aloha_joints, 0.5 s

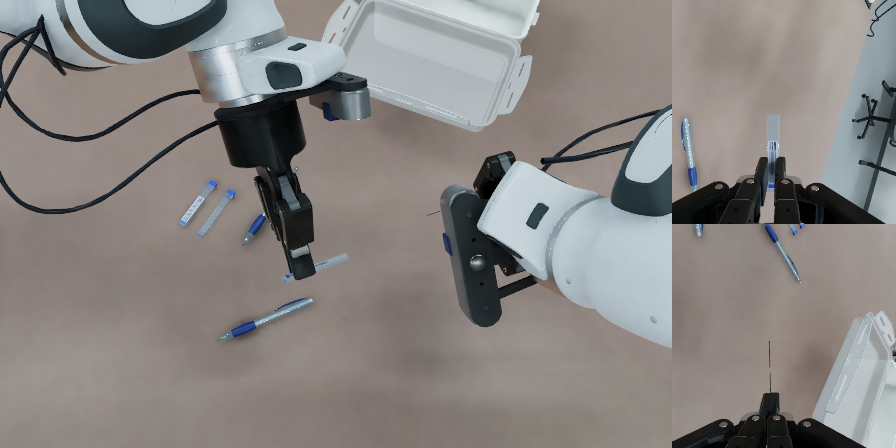R joints 42 -3 4 -149 -107 167 40, 341 -161 144, 60 26 -76, 73 22 65, 1. L joints 2 37 -56 -111 -14 116 22, 254 26 173, -66 -24 -71, -64 -30 70, 10. Camera 0 -3 799, 43 -1 -90, 0 -100 1
[0.043, 0.643, -0.982, -1.932, -0.241, 2.032, 0.386, 0.11, 0.732, -0.059, 0.067, -2.604, -1.860, 2.906, 0.692, 0.01]

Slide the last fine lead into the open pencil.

[0.043, 0.643, -0.982, -1.932, -0.241, 2.032, 0.386, 0.10, 0.734, -0.150, 0.031, -2.679, -0.956, 2.753, -0.277, 0.00]
